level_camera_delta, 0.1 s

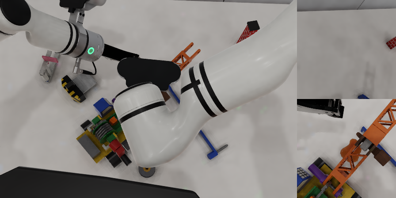R 14 659 192, 5 97 25, 99 -2 -11, 51. L -26 642 354, 58 79 20, 77 -45 -45, 0. Camera 756, 0 93 38, 100 0 0

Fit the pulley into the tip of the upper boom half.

R491523465486544512501 L500500500
